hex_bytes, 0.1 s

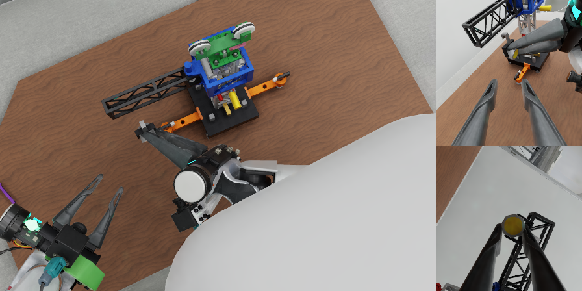R -84 666 125, -86 12 50, -34 -86 -38, 21. L -136 638 55, 48 22 85, 82 22 -53, 26. Camera 817, 0 99 17, 100 0 0

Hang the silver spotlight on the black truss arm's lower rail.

7F58058117FA7E67DCFFF8057FF80580A7FE7AD5E7
